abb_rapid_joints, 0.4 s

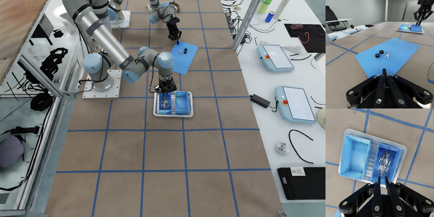R joints 56 -86 125 -130 -89 41, 438 -502 76, 0 0 -100, -97 -25 0, 18. L joints -90 -131 -125 19 41 50, 554 42 16, 36 -75 -56, -90 -43 0, 0. Camera 419 -1112 993, 0 48 -88, 100 -1 0
T_ROB_R: MoveAbsJ [56.1,-85.5,125.2,-130.5,-89.0,41.5], vmax, fine, tool0;
T_ROB_R: g_MoveTo 18.1;
T_ROB_L: MoveAbsJ [-89.9,-131.0,-125.1,18.6,41.1,49.7], vmax, fine, tool0;
T_ROB_L: g_MoveTo 0.0;

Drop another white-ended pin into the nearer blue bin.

T_ROB_R: MoveAbsJ [56.3,-85.9,124.8,-129.8,-89.0,41.6], vmax, fine, tool0;
T_ROB_R: g_MoveTo 17.6;
T_ROB_L: MoveAbsJ [-89.9,-131.1,-125.2,18.5,41.3,49.7], vmax, fine, tool0;
